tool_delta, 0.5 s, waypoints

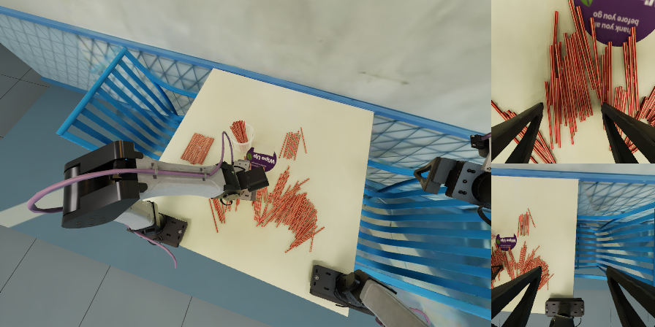R 421 381 118, 14 89 44, 96 -1 -29, 90. L -24 671 175, 8 97 25, 99 -4 -16, 79. Camera 699, 0 93 38, 100 0 0

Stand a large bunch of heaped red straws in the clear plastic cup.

R500500500 L494492516506498501501
